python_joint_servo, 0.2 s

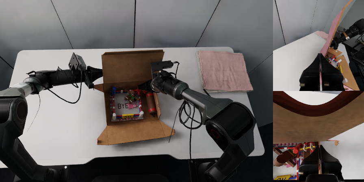R joints 34 110 -68 -22 37 43, 373 -120 92, 37 -1 -93, 9 -99 5, 3. L joints 1 114 -60 -92 66 114, 397 107 181, 29 -91 -30, -83 -40 39, 0. Camera 6 3 859, 41 -5 -91, -4 -100 3
right.servo_j([0.587, 1.925, -1.185, -0.384, 0.646, 0.759])
right.gripper.move(0.003)
left.servo_j([0.016, 1.990, -1.039, -1.602, 1.144, 1.986])
left.gripper.move(0.000)

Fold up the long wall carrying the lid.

right.servo_j([0.572, 1.929, -1.186, -0.380, 0.650, 0.787])
right.gripper.move(0.000)
left.servo_j([0.031, 2.049, -1.081, -1.579, 1.168, 1.980])
